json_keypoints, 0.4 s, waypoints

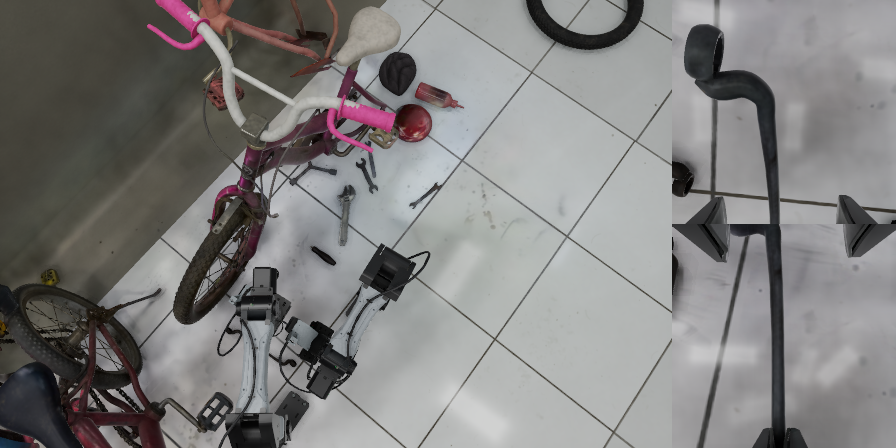R 108 -17 121, 73 6 -68, 10 -100 1, 5. L 181 -14 154, -2 1 -100, 9 -100 -1, 40. Camera 6 -77 1420, 15 -18 -97, -81 -59 -1
{"right": {"points": [19.8, -24.9, 202.0, 106.5, -4.6, 120.6, 109.0, -29.8, 120.8]}, "left": {"points": [183.5, -15.8, 273.9, 183.3, -44.3, 153.6, 177.9, 15.3, 154.3]}}

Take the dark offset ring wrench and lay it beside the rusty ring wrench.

{"right": {"points": [19.8, -25.0, 202.0, 106.7, -7.4, 120.6, 108.7, -27.3, 120.8]}, "left": {"points": [180.7, -10.4, 236.7, 181.1, -38.9, 116.4, 175.3, 20.7, 117.1]}}
